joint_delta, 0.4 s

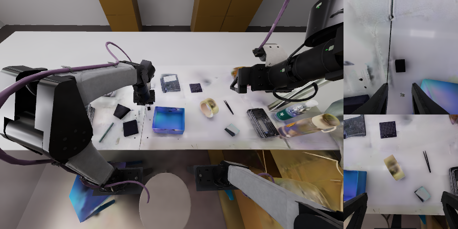R joints -12 74 89 -78 -6 -11, 277 -271 298, 46 0 -89, 0 -100 0, 90. L joints -20 111 80 -54 -5 -23, 361 116 70, 11 4 -99, 7 -100 -4, 29. Camera 53 -6 550, 44 -3 -90, -3 -100 2

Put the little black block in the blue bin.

L519575505530534473501
